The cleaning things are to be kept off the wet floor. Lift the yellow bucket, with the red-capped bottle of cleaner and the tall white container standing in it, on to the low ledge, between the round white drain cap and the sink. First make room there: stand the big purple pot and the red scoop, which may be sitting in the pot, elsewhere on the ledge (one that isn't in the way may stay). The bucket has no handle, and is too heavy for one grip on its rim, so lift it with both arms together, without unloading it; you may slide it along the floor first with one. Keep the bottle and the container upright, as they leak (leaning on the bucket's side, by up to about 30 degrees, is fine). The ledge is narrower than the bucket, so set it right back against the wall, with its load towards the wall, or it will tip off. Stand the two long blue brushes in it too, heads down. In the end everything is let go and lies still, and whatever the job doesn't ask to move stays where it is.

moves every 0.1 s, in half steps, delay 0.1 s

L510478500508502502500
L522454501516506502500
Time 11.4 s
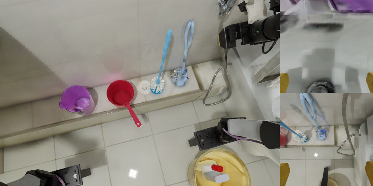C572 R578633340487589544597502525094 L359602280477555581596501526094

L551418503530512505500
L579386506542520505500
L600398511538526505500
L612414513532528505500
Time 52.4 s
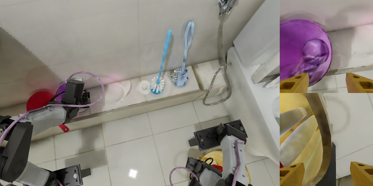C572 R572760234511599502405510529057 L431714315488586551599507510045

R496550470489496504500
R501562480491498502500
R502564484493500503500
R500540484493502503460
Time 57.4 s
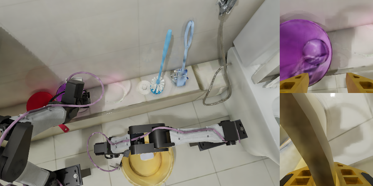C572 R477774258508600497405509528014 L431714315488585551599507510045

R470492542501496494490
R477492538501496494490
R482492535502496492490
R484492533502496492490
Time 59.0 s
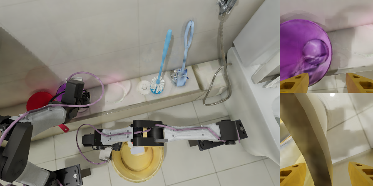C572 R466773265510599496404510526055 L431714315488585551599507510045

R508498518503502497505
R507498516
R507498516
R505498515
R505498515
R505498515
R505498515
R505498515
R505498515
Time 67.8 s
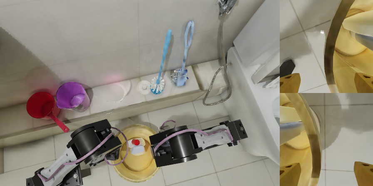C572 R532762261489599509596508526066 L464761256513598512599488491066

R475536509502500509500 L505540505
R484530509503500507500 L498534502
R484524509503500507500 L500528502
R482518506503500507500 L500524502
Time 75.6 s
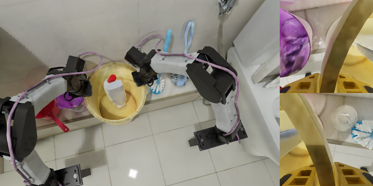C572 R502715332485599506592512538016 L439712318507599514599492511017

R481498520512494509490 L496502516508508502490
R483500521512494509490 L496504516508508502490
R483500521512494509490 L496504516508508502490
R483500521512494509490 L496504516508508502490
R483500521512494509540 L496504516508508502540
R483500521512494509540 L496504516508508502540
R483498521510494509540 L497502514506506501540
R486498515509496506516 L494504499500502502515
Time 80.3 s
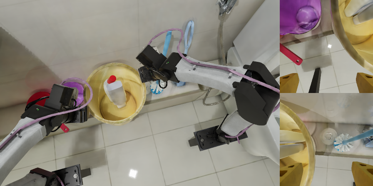C572 R513690335483589542595503532061 L435694288502596529600498500070

R509448514533514510500 L498476444518500502500
R512438517539518511500 L496476446518500502500
R518432520544520512500 L492482437516498504500
R517438516539518511500 L493488441511498505500
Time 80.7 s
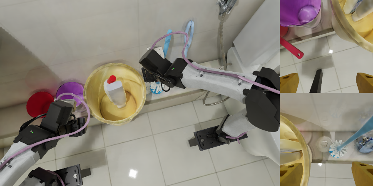C572 R517685335485582556596500527061 L435691278502592538600499497070

R518428519544520512500 L492488463507496504500
R522422521550524514500 L492492490503494503500
R530418519557526513500 L493496494
R532412520559528513500 L497496497
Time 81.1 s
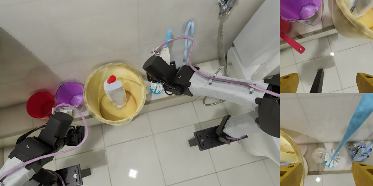C572 R521679336488569571598497520061 L434690274501591540600500497070

R522422521548522515500 L497496497
R518426519544522514500 L498494498
R517432516540520513500 L498494498
R518436510538518513500 L498494498
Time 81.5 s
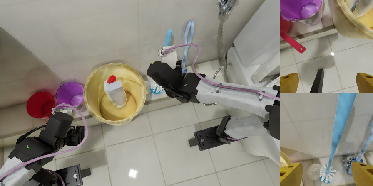C572 R525672339493554584599496511061 L434690273501592540600500497070

R516440510534514512500 L498494498
R513444507530512511500 L498494498
R509446506528512511500 L500494498
R507450504526510510500 L500494498
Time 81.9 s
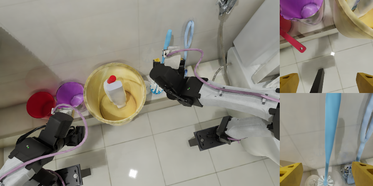C572 R527668340497544590600498505061 L434690273500591540600501498070

R509452504525510508500 L500496500
R512452503525510508500
R508456502521508509500
R504462501517506508500
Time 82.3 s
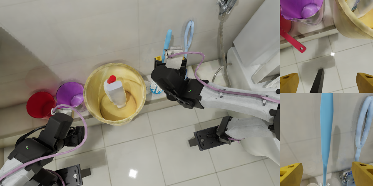C572 R529666341499538593600498502061 L434690273500591541600501498070

R500466500513504507500
R498470498511502507500
R498474498509502506500
R499474496508502508500
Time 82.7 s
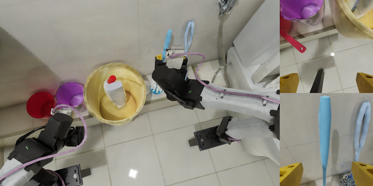C572 R529664341500535594600498501061 L434690273500591541600500498070

R499474496506502508500
R499474496506502508500
R499476496507502506500
R499476496507502506500
R498476498507502506500
R498476498507502506500
R499476496507502506500
R499476496507502506500
R499476496507502506500
R497482514507504506500
R495488532507504506500
R494496552506504508500
R489504565505504505500
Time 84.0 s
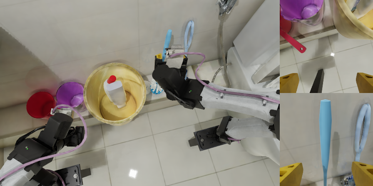C572 R530664344501533594600499499061 L434690273500591541600500498070

R483508568505502505500
R474504568505498507500
R470494567506498512500
R471488565508496512500
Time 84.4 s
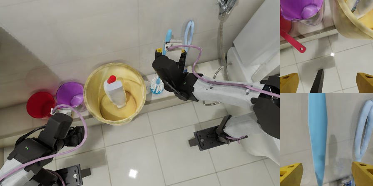C572 R530669352505535594600496496061 L434690273500591541600500498070

R473484545508496512460
R475482527506494510460
R478480516504496509460
R481480512504496509479
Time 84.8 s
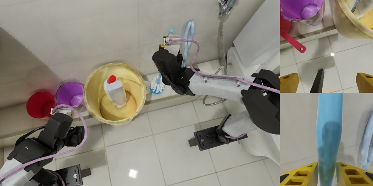C572 R529670357504534594600498496020 L434690273500591541600500498070

R483480512505498507481
R485480513505498507481
R485480513505498507481
R487460505505498507490
R488438499505498507490
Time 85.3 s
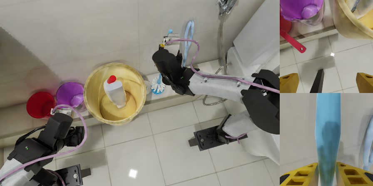C572 R529670357504534594600498497020 L434690273500591541600500498070

R490408491506494508490
R495382487508490510490
R492356482508478512490
R486344478506466510490
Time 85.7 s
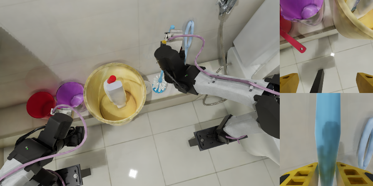C572 R530658356501533594600500499020 L434690273500591541600500498070

R485342476505458505490
R485344474503454503490
R487348475502452500490
R488352473500450498490
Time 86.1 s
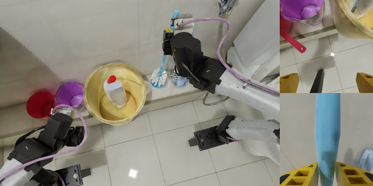C572 R528637353484530594599503516020 L434690273500591541600500498070

R487352468500450498490
R486352464502448500490
R478356452502444500490
R472360444502442500490
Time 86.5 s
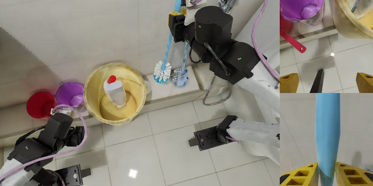C572 R528611350462529588592503538020 L434690273500591541600500498070

R452378430502440500490
R434398421500438500490
R422442421498442498490
R416466419498448498490
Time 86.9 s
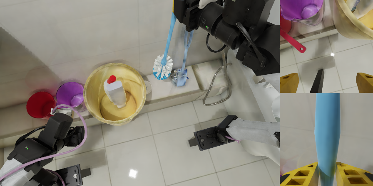C572 R523593342444527578582504558020 L434690273500591541600500498070

R419476422500452500490
R423474425502458502490
R424466427505464507490
R424464427506466510490
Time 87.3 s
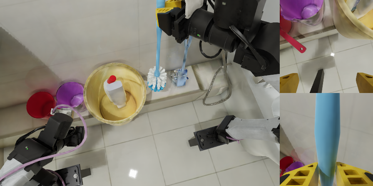C572 R510593329428531561565503576020 L434690273500591541600500498070

R446466449506474510490
R447464453506476510490
R442460448508474512490
R427458432508470512490
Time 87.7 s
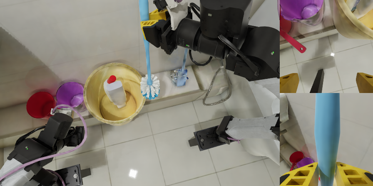C572 R502593323422532553557503582020 L434690273500591541600500498070

R446460449507476514490
R442456456507478514490
R436454455507478516490
R419452443508472518490
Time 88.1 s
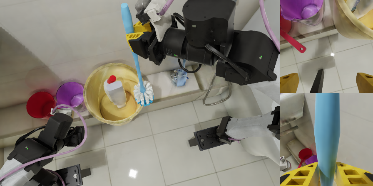C572 R493594315417533544547502588020 L434690273500591541600500498070

R438454457506478518490
R439454463506480518490
R433450462506480518490
R430446457506480518490
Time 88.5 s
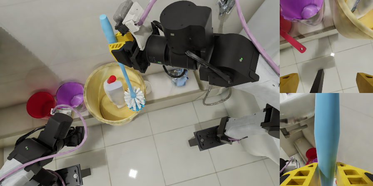C572 R484595309413534536539502592020 L434690273500591541600500498070

R425452458506480518490
R432458466504482517490
R439458472504484517490
R447456473504486517490
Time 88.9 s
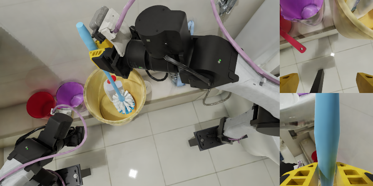C572 R472595304410533529531502595020 L434690273500591541600500498070

R460452477504488517490
R467452476504488517490
R470452479504490517490
R470456479504490517490
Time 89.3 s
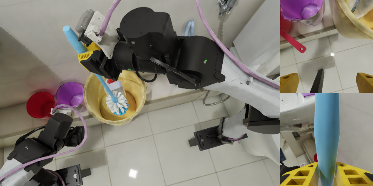C572 R467594303409532527529502596020 L434690273500591541600500498070

R470460479504490517490
R470460481503490515490
R470458481503490515490
R471456481502490517490
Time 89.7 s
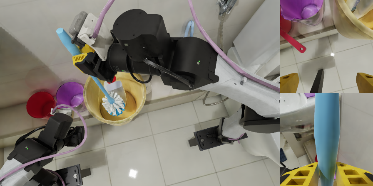C572 R464594302409532526527502596020 L434690273500591541600500498070

R482464481503490515490
R488466483503492513490
R487466485503492513490
R489464485503492513490
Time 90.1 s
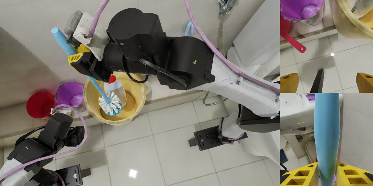C572 R463594301408531525526501596020 L434690273500591541600500498070

R489464485503492513490
R489464485503492513490
R489466487501492513490
R489466487501494513490
R489466487501494513490
R489466487501494513490
R491466488501494513490
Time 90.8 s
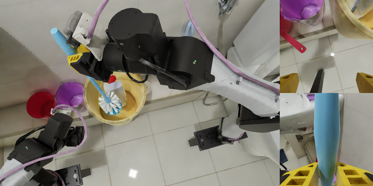C572 R463594301408531524526501597020 L434690273500591541600500498070

R491466488501494513490
R491466486501494513490
R491466486501494513490
R491466488501494513490
R491468488501494513490
R491466488501494513490
R488484491501496513490
R484502496501498513490
R482520500500500510490
R487518503499502512490
R493496503502504519490
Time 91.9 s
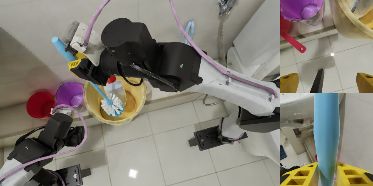C572 R460604302410536524526501597019 L434690273500591541600500498070

R497482505503504523490
R497486505502504525490
R493498505502502525490
R493486503501502525490
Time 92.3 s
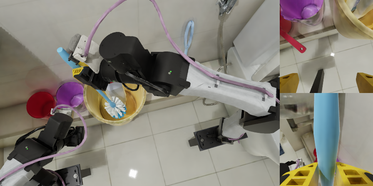C572 R459616303411539525527501596019 L434690273500591541600500498070

R490492506501502525490
R488494508501502525490
R490486506501500525490
R488496506501500523490
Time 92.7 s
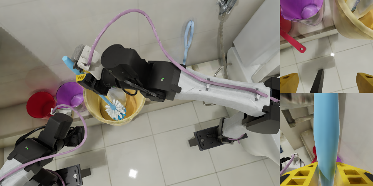C572 R458627303412540525528501596019 L434690273500591541600500498070

R486502507501500523490
R488496506501500521490
R486504509499500520490
R481510510499500520490
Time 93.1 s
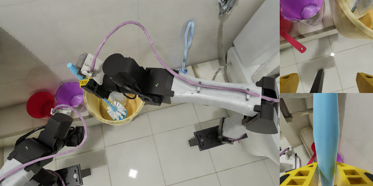C572 R457635304412539525528501596019 L434690273500591541600500498070

R482506508500500518490
R479522510498500516490
R475534513498500516490
R475530511499500514490
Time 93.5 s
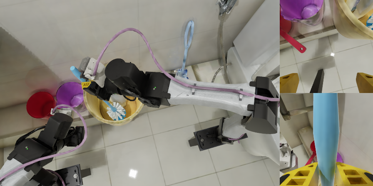C572 R456642304411538526529501596019 L434690273500591541600500498070

R475542513497498512490
R473542512497498512490
R475526511498498516490
R475536509497498514490
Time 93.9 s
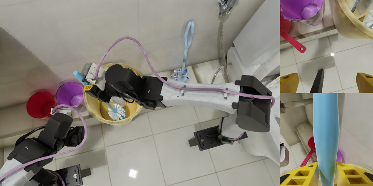C572 R455654306412540526529501596019 L434690273500591541600500498070

R476536507497498514490
R476524505498498516490
R478520505498498516490
R481512504498498516490
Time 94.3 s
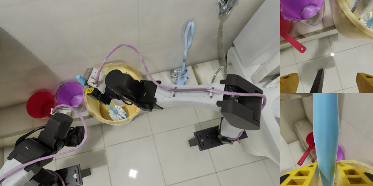C572 R454663307413541526530501596019 L434690273500591541600500498070

R481508504499498514490
R483506504497496514490
R485498505497496514490
R487498503497498514490
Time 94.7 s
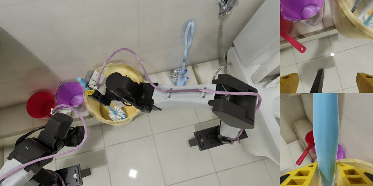C572 R453668307412540526529502596019 L434690273500591541600500498070

R487498503497498514490
R485500501497498512490
R485498501497498512490
R487498501497498512490
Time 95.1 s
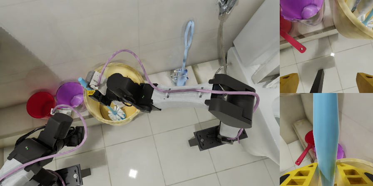C572 R453669307412540526529502596019 L434690273500591541600500498070

R487500501497498512490
R487506501498498510490
R487506501498498510490
R490506500496498507490
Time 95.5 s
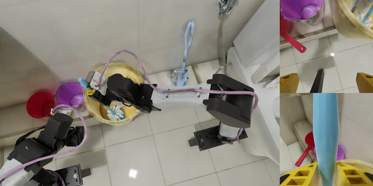C572 R453669308411538527529502596019 L434690273500591541600500498070

R492508500497496505490
R492508500497496505490
R492508500497496505490
R492508500497498505490
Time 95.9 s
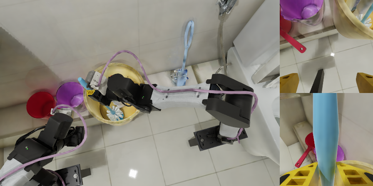C572 R453669308411537526529502596019 L434690273500591541600500498070

R492508498497498505490
R492508498
R492508498
R492508498
